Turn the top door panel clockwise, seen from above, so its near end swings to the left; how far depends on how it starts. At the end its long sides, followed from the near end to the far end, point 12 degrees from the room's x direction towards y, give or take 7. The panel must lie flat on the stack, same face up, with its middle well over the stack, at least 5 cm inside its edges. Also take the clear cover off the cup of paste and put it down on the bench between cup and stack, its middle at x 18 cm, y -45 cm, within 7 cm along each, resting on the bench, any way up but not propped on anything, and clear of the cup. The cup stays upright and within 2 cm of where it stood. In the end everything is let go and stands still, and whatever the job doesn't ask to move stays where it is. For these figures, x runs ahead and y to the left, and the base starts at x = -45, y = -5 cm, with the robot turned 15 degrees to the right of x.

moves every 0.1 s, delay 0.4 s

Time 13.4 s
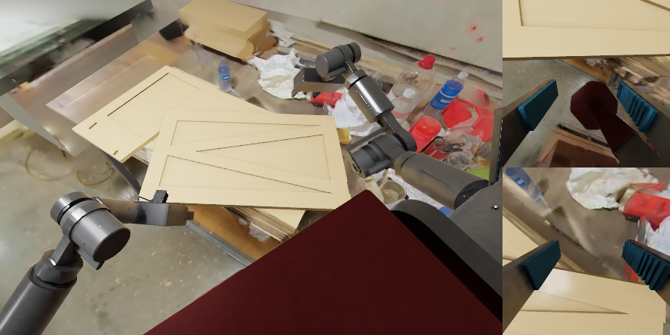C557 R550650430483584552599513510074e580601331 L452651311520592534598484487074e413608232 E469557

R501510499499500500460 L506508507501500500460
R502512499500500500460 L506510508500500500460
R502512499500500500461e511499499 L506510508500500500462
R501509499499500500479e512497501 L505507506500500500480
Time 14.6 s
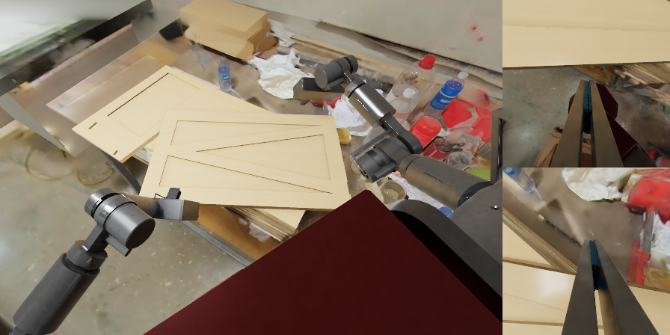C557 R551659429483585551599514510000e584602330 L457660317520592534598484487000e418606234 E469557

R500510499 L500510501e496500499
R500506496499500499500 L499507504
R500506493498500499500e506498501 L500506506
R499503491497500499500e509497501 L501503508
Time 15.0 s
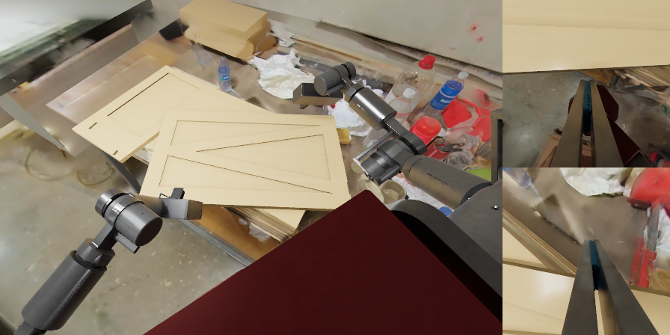C557 R551663429483585550598514510000e585602330 L458663319520592535598484487000e419606234 E469557

R501499490 L500501509
R503499489497500499500 L495499507501500501500
R506501487496500499500 L491499505
R506499488496500499500 L489500504500500502500
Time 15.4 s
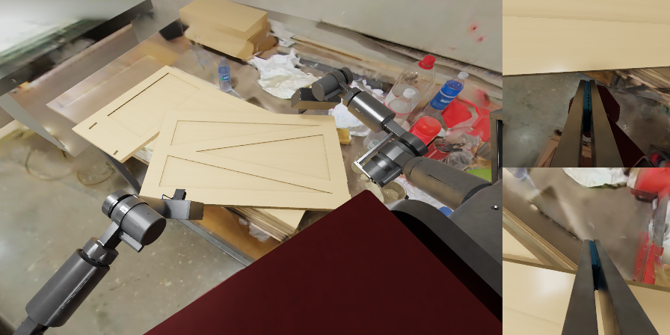C557 R551667427483586549599514510000e586602329 L458667320519592534598484487000e419605235 E469557

R506500486496501498500 L489500504500499503500
R505500486496501498500 L489500504501499503500
R504501491497500499500 L492500503
R504501491497500499500 L493500504
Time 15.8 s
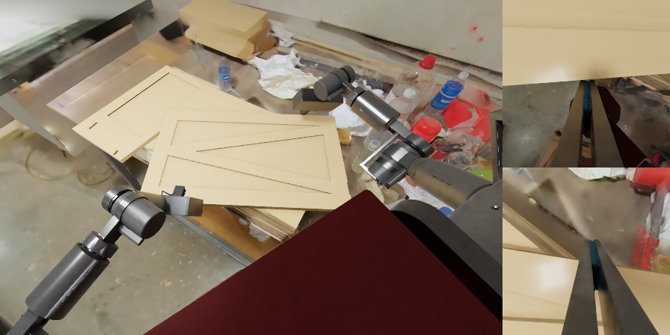C557 R552666422485588545599512509000e589602329 L456667323519592534598485487000e419603237 E469557

R505502486496500499500e509497500 L490500505501500502500
R504502485496501499500e509498499 L489499505
R505502485496501498500 L489499505501499502500
R505502485495500498500 L489500505501499502500
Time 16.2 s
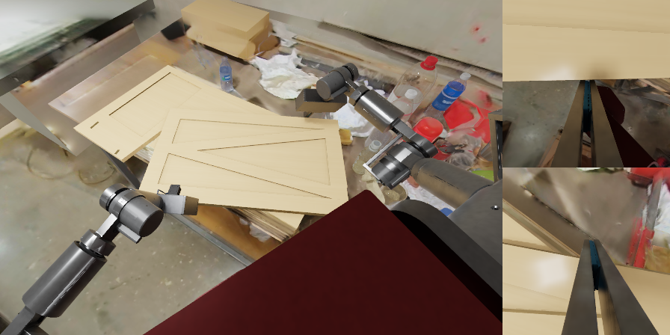C557 R555665418487590542599511508000e591602328 L452668324516592535598488487000e418603238 E469557

R503502491497500499500 L493500503
R502502490497500499500 L493500503501500501500
R503501486496500499500 L491500505502499502500
R503501485496500499500 L490500505
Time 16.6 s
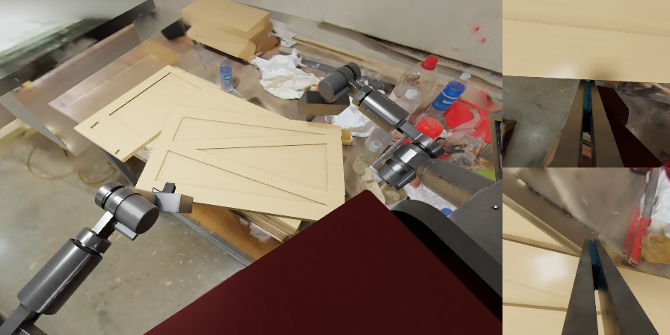C557 R557665412489592537599509506000e594601328 L448668326513593536599491487000e416602238 E469557

R503502485496500499500 L490499505502500502500
R503502485496500498500 L490499506
R502502489497500499500 L493500504501499501500
R502502489497500499500 L494499504502499501500
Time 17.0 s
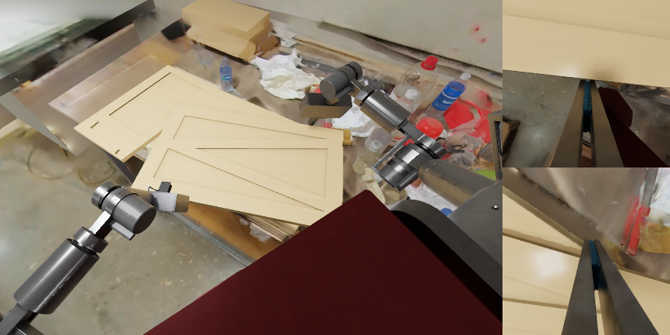C557 R558665408491594533600508506000e595602327 L444668327510592537599494488000e415602238 E469557

R503502486496501499500 L492500505502499502500
R502502485496501499500 L491500506
R502501485496500499500 L491499507502500501500
R502501484496500499500 L491499506503500502500
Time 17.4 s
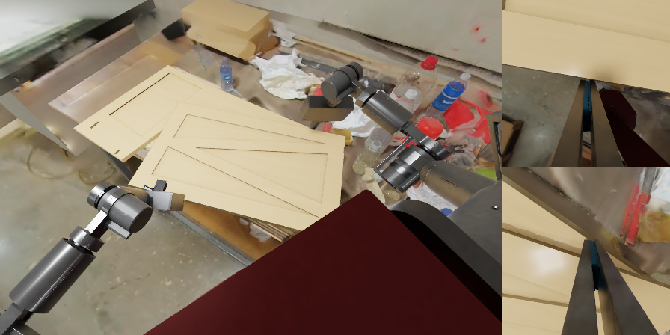C557 R559666403493596528600506505000e596602327 L440668329508592539599496488000e414601238 E469557

R501501489497500499500 L494500504
R501502489497500499500 L494500505501499501500
R501501486496500499500 L493499506502499501500
R501501485496500499500 L493499507503500501500
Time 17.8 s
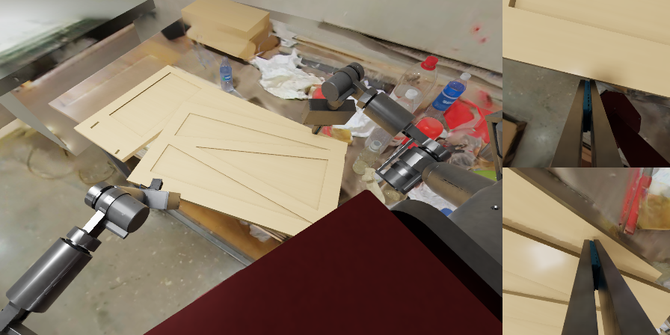C557 R560666397494597523600505504000e597602326 L436668331506591541599499489000e412601238 E469557

R501501485496500500500 L493500506503500501500
R501502484496500500500 L493499506503500501500
R500501488 L494500505
R500501488498500499500 L495500505502499501500
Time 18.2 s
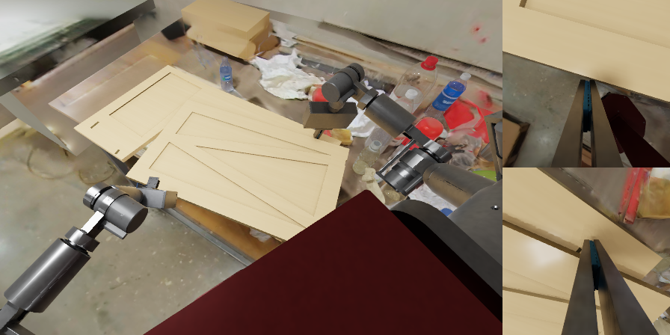C557 R561666392496598519600503503000e597603325 L434668332503590543599501490000e412601238 E469557

R501501486 L495499507
R501501485498500500500 L495500507502500501500
R501501485497501500500 L495499507503500501500
R501501485497501499500 L495499507503500501500
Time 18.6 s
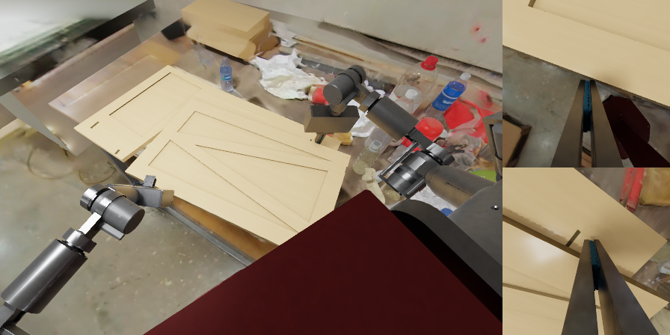C557 R561667386497599514600503503000e598604324 L430668335502588547599503490000e411601238 E469557

R500501488 L496500505502500501500
R500501488 L496500506503499501500
R501501486 L497500508503499501500
R502501485 L497500507503500501500
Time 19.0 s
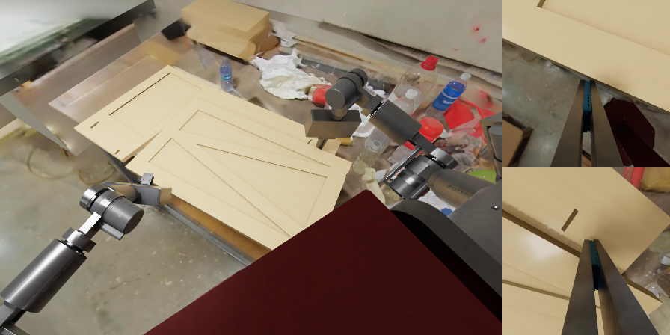C557 R562667380498599512600502502000e600605322 L428668337500587549599505491000e410601238 E469557

R502501485 L497499507503500500500
R501501485 L497499508503500500500
R501501488 L498500506
R501501488 L498500506503500500500
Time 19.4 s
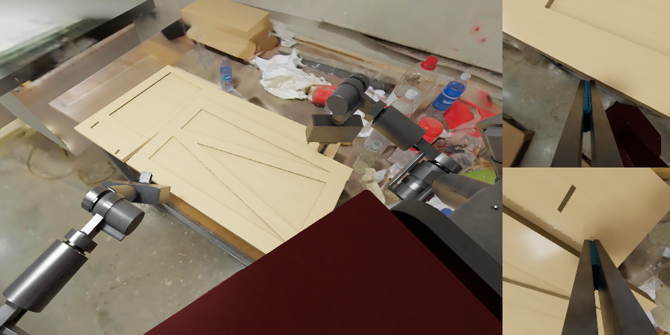C557 R562667375498599511600501502000e602606319 L426669340498585553599508492000e410601238 E469557

R501500486 L499499508504500500500
R501501485 L499500508503500500500
R502501486 L499500508503500500500
R502501485499501500500 L498499508504500501500
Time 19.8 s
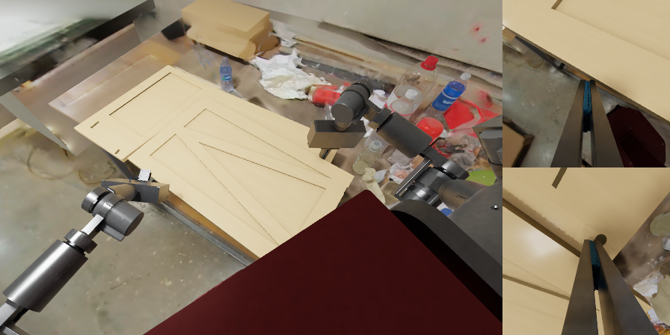C557 R563667370498599511600501502000e605607316 L424669343498583556599508492000e410601238 E469557

R501501488 L499500506
R500501488 L500500507503500500500
R500500486 L500499509504500499500
R501501485 L500500509504500500500
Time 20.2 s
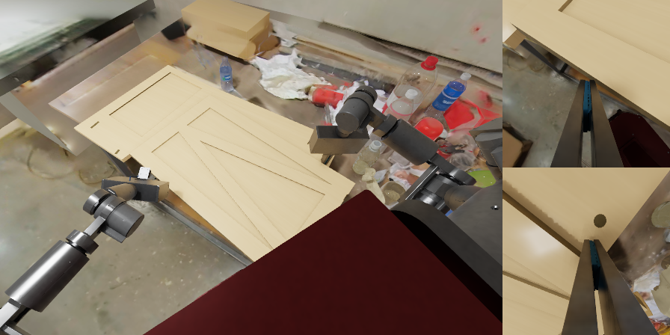C557 R564667364498599511600502501000e607608312 L424669346497580560599509492000e411601238 E469557

R500501485 L501500509504500500500
R500501485 L501500508503500500500
R501501489 L500499506
R500501489 L501499507502500499500
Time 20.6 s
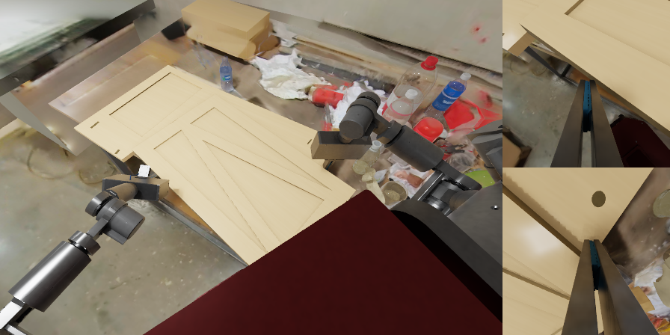C557 R564667359499599511600501500000e609609309 L423669349497577564599510493000e411601238 E469557

R499500486500501500500 L502499508
R499500485 L502499509
R500501485 L502499509
R500501485 L502499509501501500500
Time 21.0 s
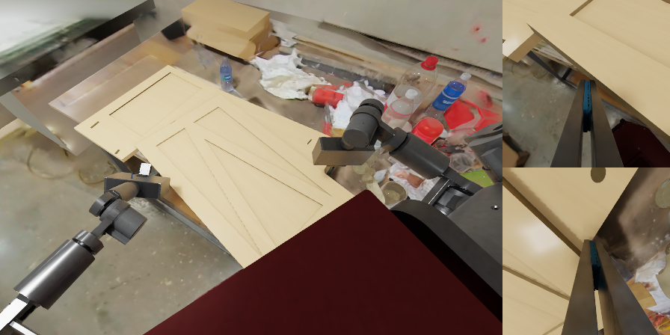C557 R565667354499599511600501500000e611609305 L423669352497575567599510494000e413600239 E469557

R500501489 L502499507
R499501489 L502498507
R498501487 L503498508501500499500
R498502486 L504498508
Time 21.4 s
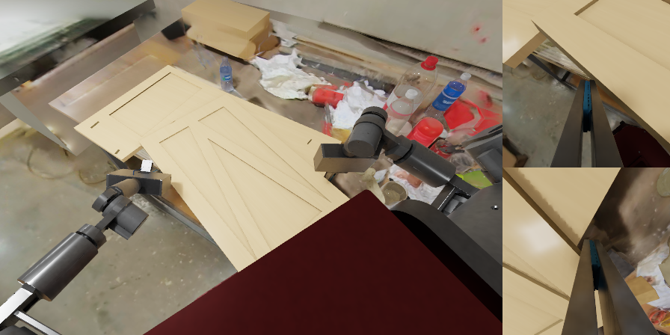C557 R565667348499599511600501499000e613610302 L423669355497574567599510493000e415597242 E469557

R498502487 L503498508
R498501488500501500500 L503497508
R498501490 L503497507
R499501492 L502498506500501500500
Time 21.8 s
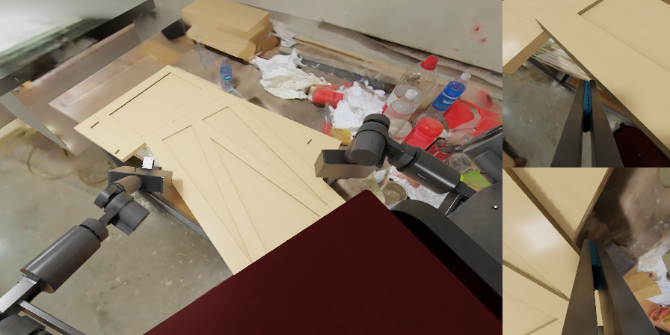C557 R565667343499599511600501499000e614610299 L424669358497573568599510493000e417593246 E469557

R502501498 L499500501
R504499501 L496499498
R503499501e498499496 L495500498e499502497
R502495501e496500498 L497495499e499503496
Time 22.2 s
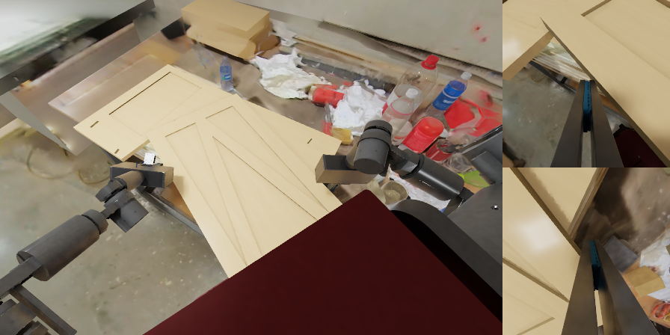C557 R565667339500599511600500498000e614611297 L425668361498573568599509493000e417586250 E469557

R501489501 L498489499e496505494
R501487502 L498488499e496505494
R502487501 L497488499e498504494
R502492501 L498493499
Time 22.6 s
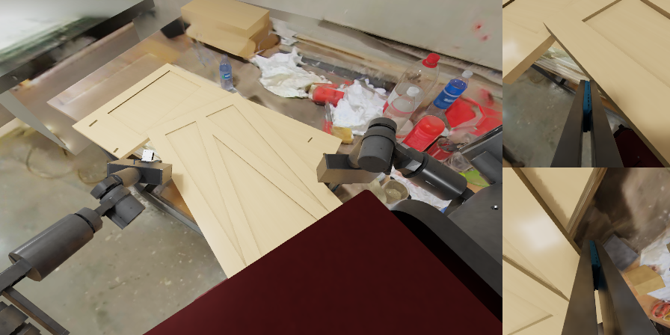C557 R570664341499599510600501499000e619611299 L430664365499573569599508492000e419587252 E469557

R500498501 L499499499
hold
hold
hold
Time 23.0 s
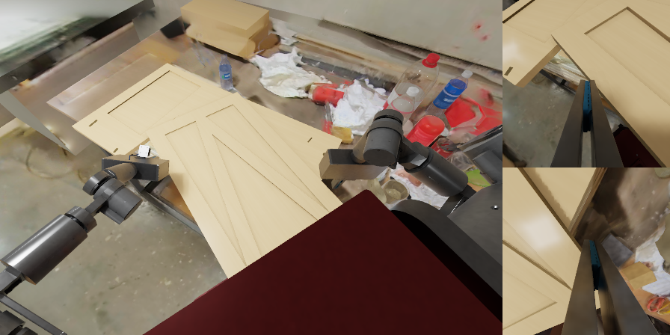C557 R571659341499599510600501499000e618611301 L429658365499573569599508492000e416590250 E469557

R501495500500500500540 L498495498500500500540
R502489501500500500540 L498490495500500500540
R503487501500500500540 L497489494500500500540
R502487501500500500534 L497490494500500500534
R501492501500500500519 L498494497500500500518e501508495
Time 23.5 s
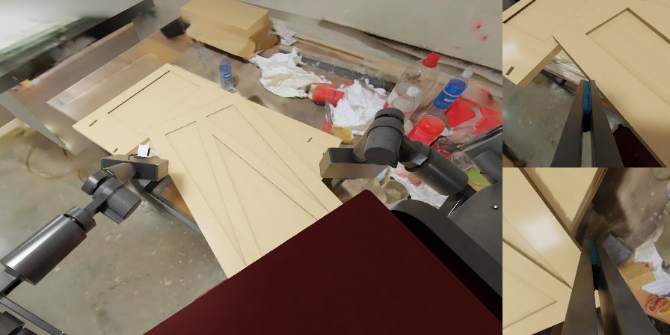C557 R571659341499599510600501499000e618610302 L429658364499573569599508492000e416590250 E469557

R501492501 L499492497e503509495
R502488501 L498490495
R502487501 L497489495
R502487501e491503507 L497489495
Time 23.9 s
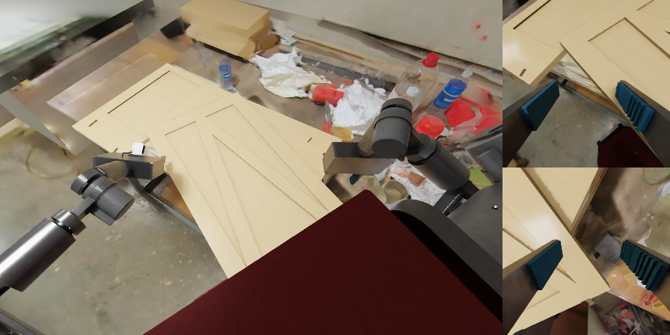C557 R572653341499600510600501499071e617610305 L428653362499572569599509492072e411592247 E469557

R501492501e492503504 L498493496
R499498501 L499498499
hold
hold
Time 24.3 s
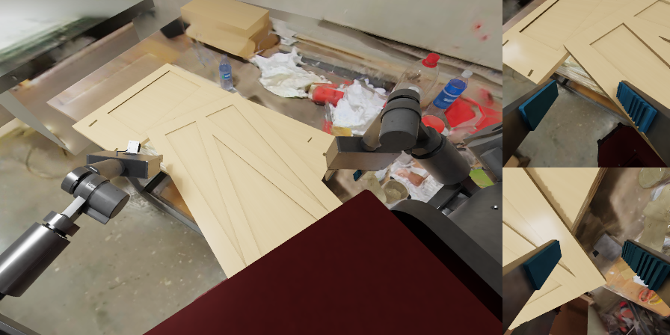C557 R573648342499600510600501499073e616610308 L427648360499572569599508492074e411594246 E469557

hold
R502503498499500500500e503500498
R508510494496499500500e511498491
R516519490494498501500e521495483
R524525487492497502500e531491475
R532528485492497502500e536484471
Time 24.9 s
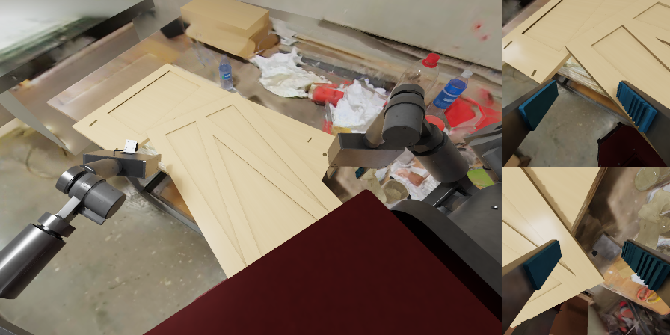C557 R573646342499600510600501499073e616610308 L426647360499572569599508492074e410595245 E469557

R541529485493498502500e540477468
R549526487494498501500e541470469
R556522491496498501500e539463473
R560516496499498500500e536458476
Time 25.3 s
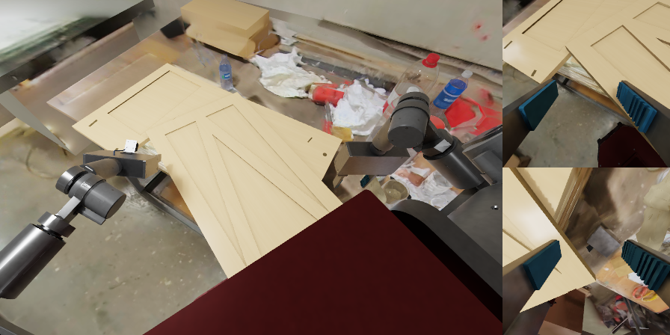C557 R581655338496600500600504503073e625606300 L426647360499572569599508492074e410595245 E469557

R561510502501498498500e531456482
R560504506503497497500e525456488
R554499509504496497500e520459492
R546496511504496497500e514465496
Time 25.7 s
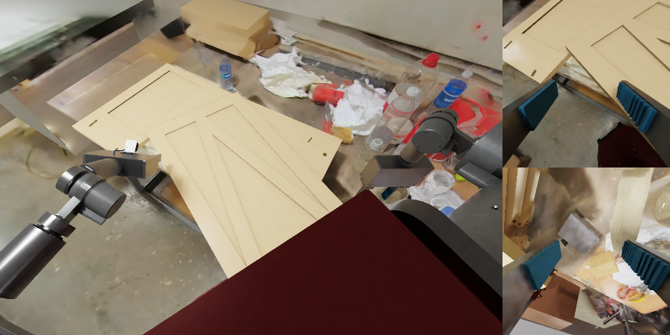C557 R602665333494600493600507507073e642593287 L426647360499572569599508492074e410595245 E469557

R534495510504497497500e509474498
R519497506502498498500e505485499
R507500502e502495500
hold
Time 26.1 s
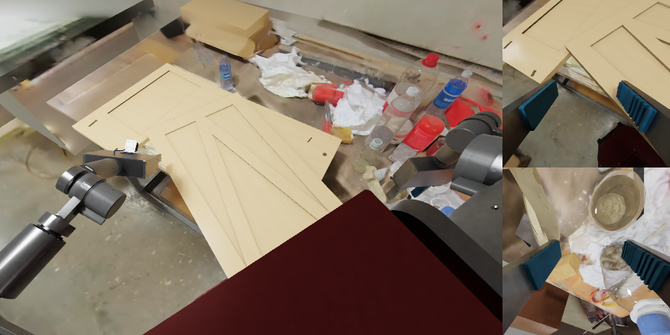C557 R627666336498600497599503513073e652575282 L426647360499572569599508492074e410595245 E469557

hold
hold
hold
R502506501500494499500
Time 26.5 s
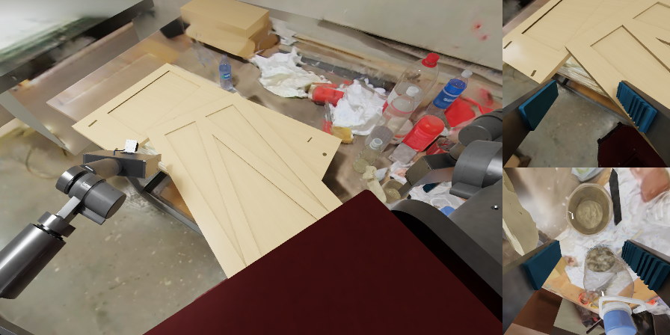C557 R634665339500600500599500515073e654569282 L426647360499572569599508492074e410595245 E469557

R503511502500488498500
R503512502500488498500e502487514
R503510502500490498500e503480517
R504509501499491498500
R503509502500491499500
R502508501500492499500e499473526
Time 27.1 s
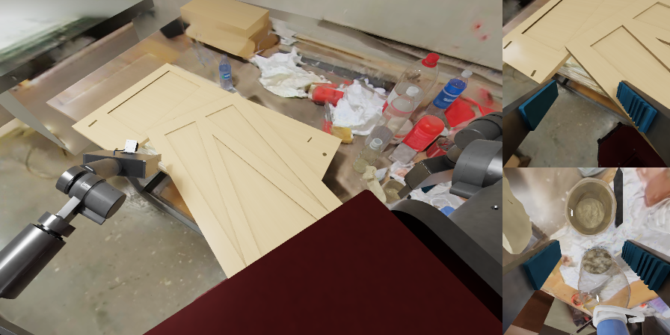C557 R635668339502600500597498526073e654568284 L426647360499572569599508492074e410595245 E469557

R502504501500495499500
R502504501500497499500
R500506501e497493513
R500506501500498500500e496489516
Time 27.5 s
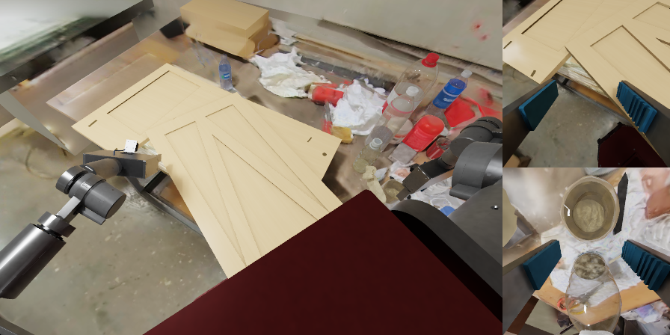C557 R636672340504600501592496540073e655560292 L426647360499572569599508492074e410595245 E469557

R501505501
R500505501500498500500
R500505501e497496510
R500505500500499499500e496493513
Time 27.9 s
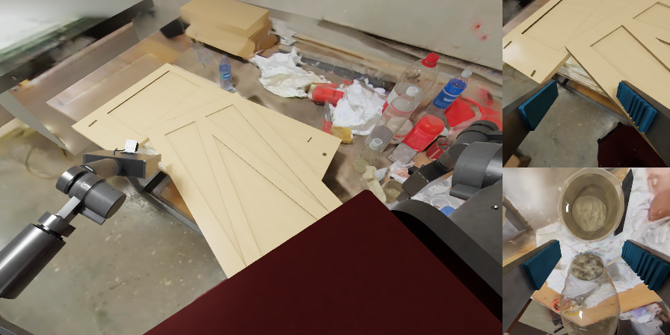C557 R636674340505600500590496544073e654555298 L426647360499572569599508492074e410595245 E469557

R501504501
R500503502500498500500
R500504501
R501505500500499500500e497498507
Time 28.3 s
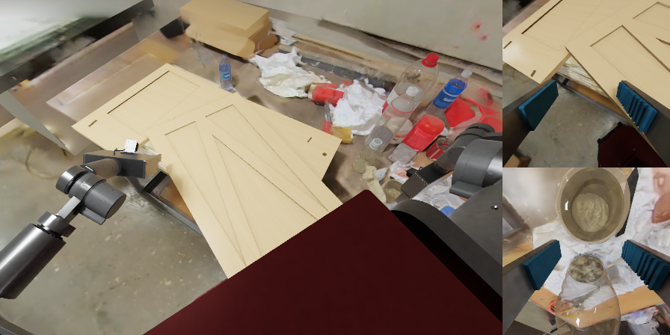C557 R636676340505600500589496546073e653553301 L426647360499572569599508492074e410595245 E469557

R500505500e497496509
R501504502500498500500
R500504501
R500504500500499499500
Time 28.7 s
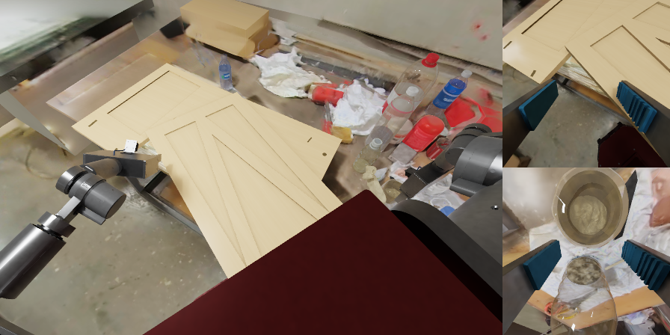C557 R637678340506600500587495548073e653554302 L426647360499572569599508492074e410595245 E469557

R500502500
Re498497504
Re498496505
hold
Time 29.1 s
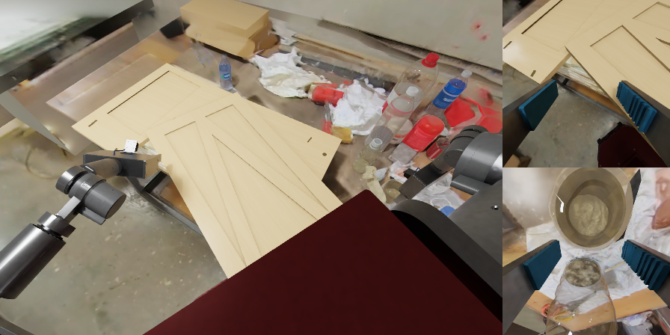C557 R637679341506600500586495550073e652554304 L426647360499572569599508492074e410595245 E469557

hold
hold
hold
hold
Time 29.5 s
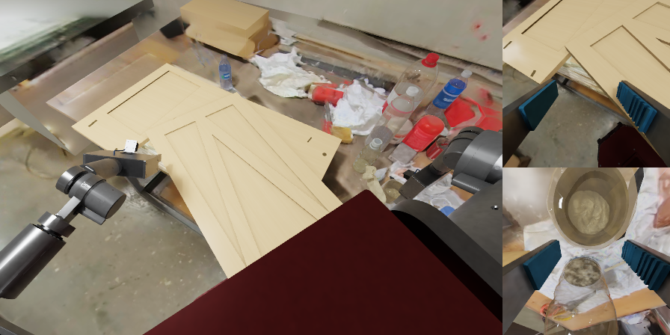C557 R637679341506600500586494551073e651554305 L426647360499572569599508492074e410595245 E469557

hold
hold
R499501501
R498501502
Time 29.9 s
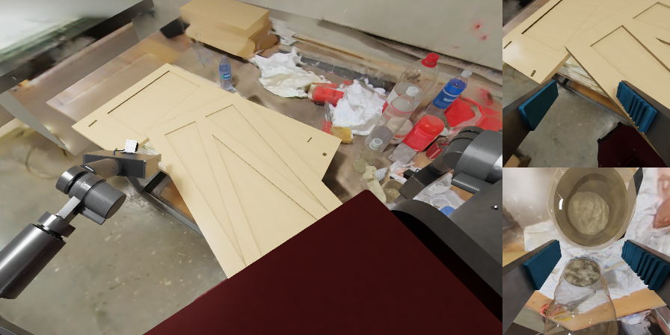C557 R637679341507600500586494551073e651554305 L426647360499572569599508492074e410595245 E469557

R497501503
R497501503
R497501503e498499505
R498501503e498499506
R498501504
